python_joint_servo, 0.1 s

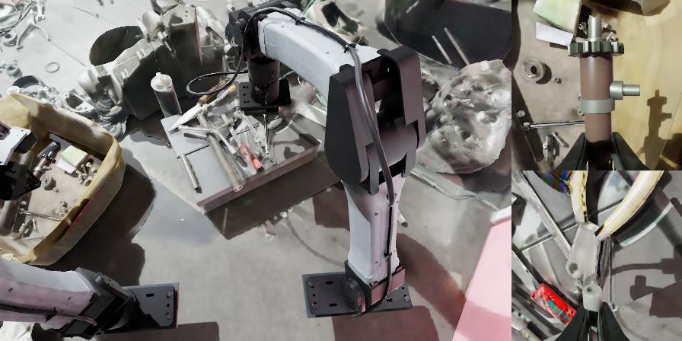R joints 24 123 105 -74 4 26, 374 -71 181, -1 -8 -100, -2 -100 8, 8. L joints 46 96 62 -48 16 62, 251 425 161, 28 -10 -95, -29 -96 1, 17. Camera -8 -5 728, 42 -6 -91, -7 -100 3
right.servo_j([0.425, 2.152, 1.828, -1.291, 0.065, 0.453])
right.gripper.move(0.008)
left.servo_j([0.801, 1.674, 1.073, -0.837, 0.277, 1.082])
left.gripper.move(0.017)

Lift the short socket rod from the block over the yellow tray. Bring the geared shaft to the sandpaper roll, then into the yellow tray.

right.servo_j([0.541, 2.098, 1.805, -1.276, 0.166, 0.335])
right.gripper.move(0.000)
left.servo_j([0.872, 1.823, 1.199, -0.854, 0.359, 1.294])
left.gripper.move(0.000)
